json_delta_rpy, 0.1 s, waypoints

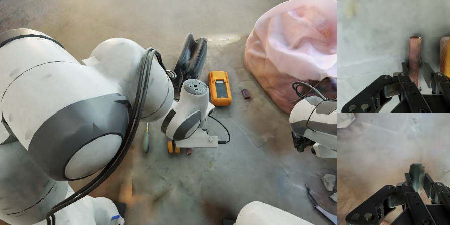R 332 -421 112, -1 0 -100, -8 100 0, 23. L 323 -27 17, -10 -2 -99, -13 99 0, 28. Camera 1 -4 853, 47 8 -88, 14 -99 -1

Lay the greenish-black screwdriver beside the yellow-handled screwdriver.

{"right": {"position": {"x": 3.8, "y": 8.6, "z": 0.5}, "rotation": {"roll": 0.2, "pitch": 0.0, "yaw": 0.6}, "grip": 0.00}, "left": {"position": {"x": -0.8, "y": 1.3, "z": 32.4}, "rotation": {"roll": 0.3, "pitch": -0.2, "yaw": -0.1}}}
